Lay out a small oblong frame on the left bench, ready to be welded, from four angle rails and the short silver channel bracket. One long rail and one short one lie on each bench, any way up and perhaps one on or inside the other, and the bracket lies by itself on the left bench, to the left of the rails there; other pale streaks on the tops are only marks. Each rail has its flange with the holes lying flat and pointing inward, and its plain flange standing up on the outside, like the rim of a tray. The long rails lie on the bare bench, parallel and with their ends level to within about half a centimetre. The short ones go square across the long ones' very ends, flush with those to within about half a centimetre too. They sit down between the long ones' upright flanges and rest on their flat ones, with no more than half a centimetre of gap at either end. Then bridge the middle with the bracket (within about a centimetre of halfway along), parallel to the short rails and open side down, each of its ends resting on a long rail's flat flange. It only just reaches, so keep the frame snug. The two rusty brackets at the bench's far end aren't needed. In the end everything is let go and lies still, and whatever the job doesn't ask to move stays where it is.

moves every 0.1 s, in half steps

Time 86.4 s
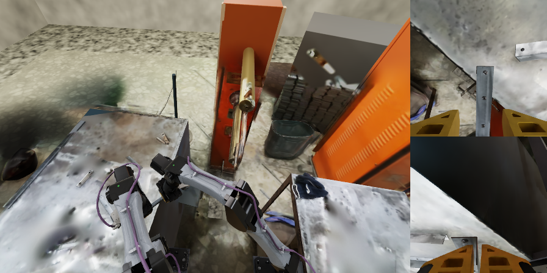C549 R457694327467594490561513422002 L439685312495599514436486576026

R473502490496492500499
R473504490496492500499
R475504488498494502499
R485506483498494502499
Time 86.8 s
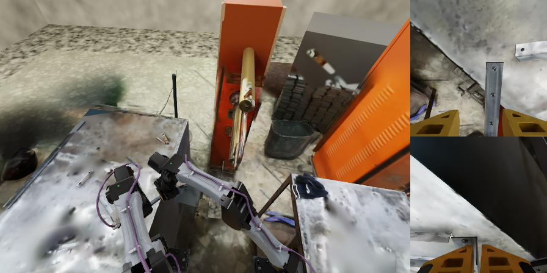C549 R455694329468594489562512423002 L439685312495599514436486576026

R487504483
R485504483
R485504483
R485504483
R485504485
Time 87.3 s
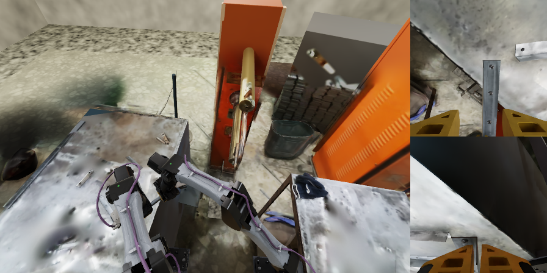C549 R454694327468594488563512423002 L439685312495599514436486576026

R487504489
R492504497
R496504502
R498506506
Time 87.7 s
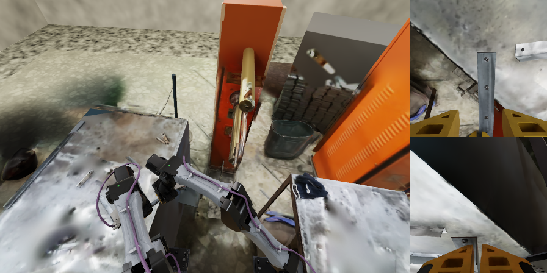C549 R453694326468594487564512424002 L439685312495599514436486576026

R500506504
R500506504
R500504504
hold
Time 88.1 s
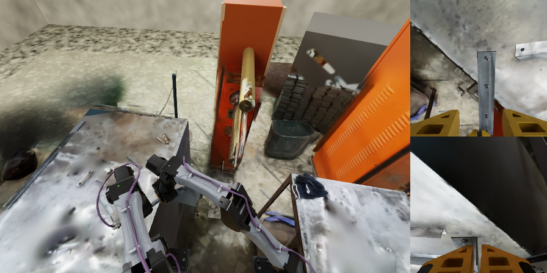C549 R453695326467594487564512424002 L439685312495599514436486576026

hold
L498516504500500498500
L495532508502500496500
L495528508
L491528515504500496500
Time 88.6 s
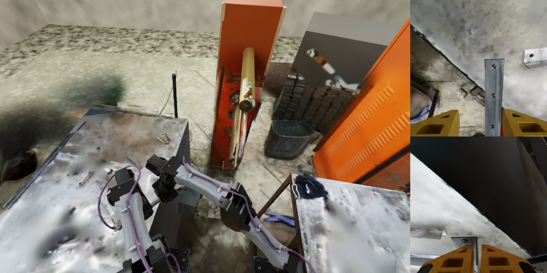C549 R453695326468594487564512424002 L439689311496599512437488576026

L489526519506500496500
L491528517504498496500
L495526514
L497522514504500496500
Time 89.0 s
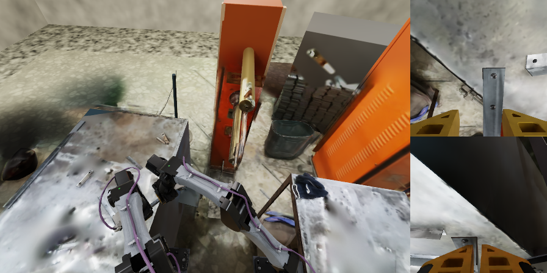C549 R453695326468594487564512424002 L438692312498599512436489576026

L497520514
L497516512
L497514510
L499516508
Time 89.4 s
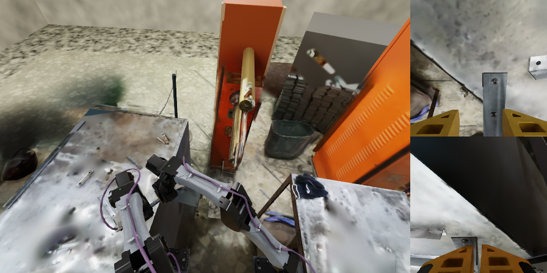C549 R453695326468594487564512424002 L438695312498599512436489577026

L499516508
L499512508
L497506510
L497504510
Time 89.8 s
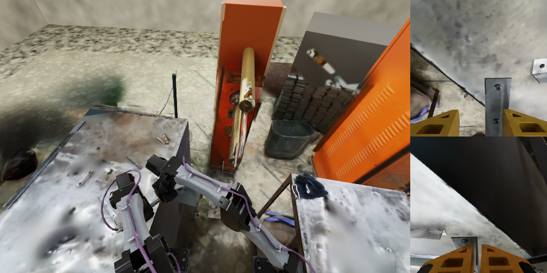C549 R453695326468594487564512424002 L438696312498599513437489577026

L499504508
L499504508
L500504506
L498504506
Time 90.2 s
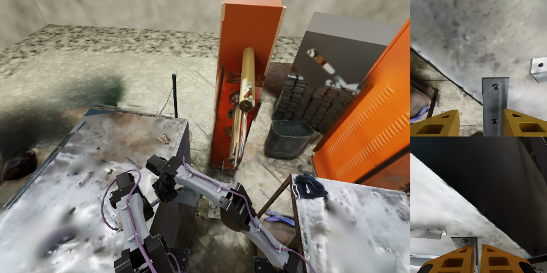C549 R453695326468594487564512424002 L438697313499599513436489576026

L498502504500498498473
L500500502500498498473
L500500502500500498490
hold
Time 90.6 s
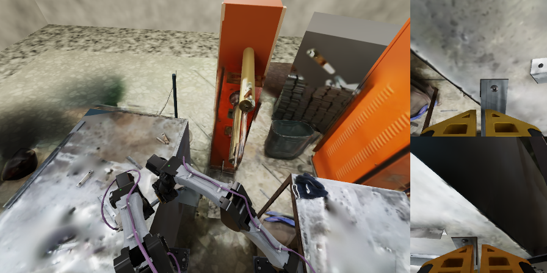C549 R453695326468594487564512424002 L438697313499599513436490576002

hold
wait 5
R500498500500500500522
R500498500500500500522
R500500500500500500516
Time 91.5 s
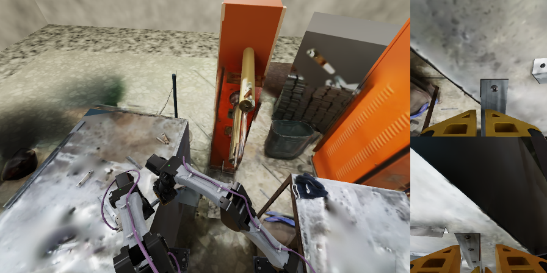C549 R453694326467594487564512424022 L438697313501599513436490576002

R502504498 L498496500
R502504498 L498496500
R504504498 L498496500
R512484501 L498496500
R518464505 L498496500
R528438500 L480494498496498502499
R544418497 L461492493492496503499
